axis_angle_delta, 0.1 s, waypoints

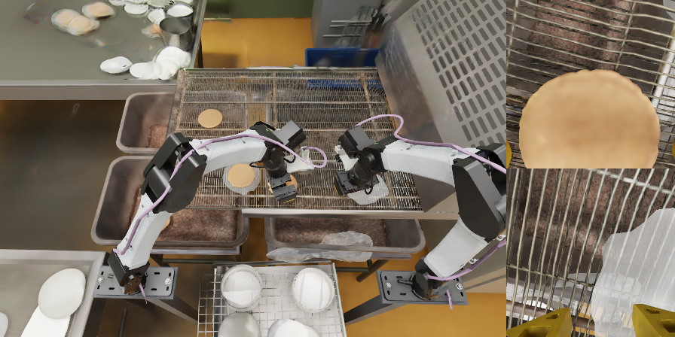R 281 -220 23, 16 6 -98, 31 -95 0, 36. L 296 -25 26, 7 -26 -96, -96 -27 0, 94. Camera -160 38 845, 52 3 -85, 2 -100 -2

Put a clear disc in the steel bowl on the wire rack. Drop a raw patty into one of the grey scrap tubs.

right position: -0.6 -0.3 -0.8; rotation: -0.89 0.44 0.11 1.0; gripper: 3.6
left position: 0.0 0.1 -0.2; rotation: 0.57 -0.38 0.73 0.5; gripper: 9.4
